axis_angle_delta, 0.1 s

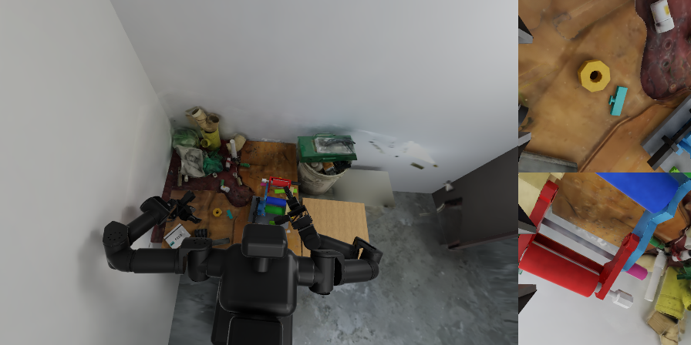R 424 -121 274, 90 32 -30, 15 44 89, 47. L 277 381 133, 11 -52 -85, -74 -61 27, 79. Camera -85 14 1424, 47 2 -88, 9 -100 2

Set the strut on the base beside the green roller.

right position: 0.2 -1.1 0.3; rotation: -0.71 -0.24 0.67 4.0; gripper: 4.8
left position: -2.0 1.8 -0.7; rotation: 0.88 0.15 0.45 2.8; gripper: 8.0
